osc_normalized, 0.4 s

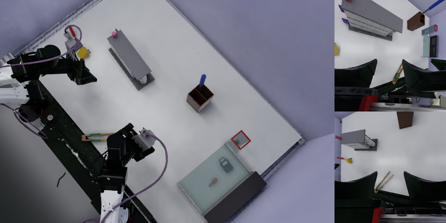R 232 -133 194, 77 24 -60, 4 -94 -33, 81. L 253 181 189, 77 -35 -53, -3 -85 53, 77. Camera 199 -348 1356, 15 18 -97, 75 -66 0

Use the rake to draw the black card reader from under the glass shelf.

[0.285, 0.004, 0.080, -0.098, -0.260, -0.046, -0.58, 0.215, 0.157, -0.071, 0.198, -0.193, 0.033, -0.33]
